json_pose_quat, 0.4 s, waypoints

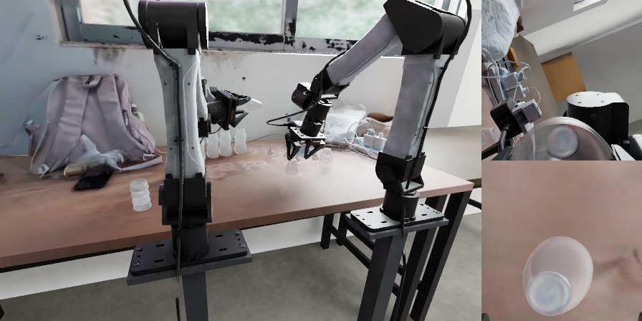R 314 -139 67, 29 16 -94, 18 -98 -11, 68. L 351 34 231, 40 -91 9, -34 -6 94, 43. Camera -369 230 324, 91 -23 -34, -24 -97 0
{"right": {"position": [0.314, -0.139, 0.067], "rotation": [0.070, -0.982, -0.083, -0.155], "gripper": 0.068}, "left": {"position": [0.351, 0.034, 0.231], "rotation": [0.685, 0.675, 0.022, 0.272], "gripper": 0.043}}

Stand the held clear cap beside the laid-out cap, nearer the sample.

{"right": {"position": [0.333, -0.136, 0.142], "rotation": [0.276, -0.951, 0.135, -0.036], "gripper": 0.062}, "left": {"position": [0.352, 0.034, 0.231], "rotation": [0.685, 0.676, 0.027, 0.272], "gripper": 0.032}}
